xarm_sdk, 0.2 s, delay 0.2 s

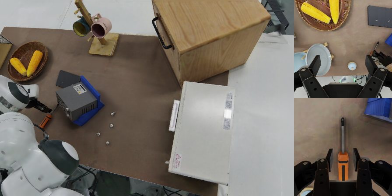R 411 187 62, -2 -1 -100, -34 -94 2, 38. L 560 380 351, 2 2 -100, -8 -100 -3, 88. Camera 254 -572 924, 31 24 -92, 20 -96 -18
right.set_servo_cartesian([411.2, 186.5, 61.8, 179.0, 1.0, -20.1])
right.set_gripper_position(368)
left.set_servo_cartesian([559.6, 379.9, 351.1, -178.5, -1.1, -4.3])
left.set_gripper_position(850)

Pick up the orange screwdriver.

right.set_servo_cartesian([411.4, 186.1, 50.7, 179.7, -0.3, -19.7])
right.set_gripper_position(366)
